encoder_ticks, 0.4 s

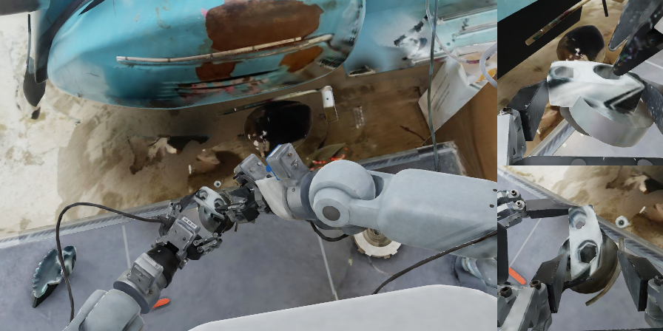R joints -27 49 -52 100 75 -27 13, 371 29 161, 25 57 -78, 64 -70 -31, 46. L joints 73 -51 12 -91 -16 -8 3, 375 57 140, 67 -61 -42, -70 -71 -9, 73. Camera 100 29 1191, 31 -5 -95, -15 -99 0
1740,2600,1458,3180,2906,1741,2202,46,2881,1470,2179,1018,1868,1953,2077,73

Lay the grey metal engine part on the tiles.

1780,2523,1435,3269,2949,1742,2218,48,2923,1498,2149,1062,1803,1873,2094,32
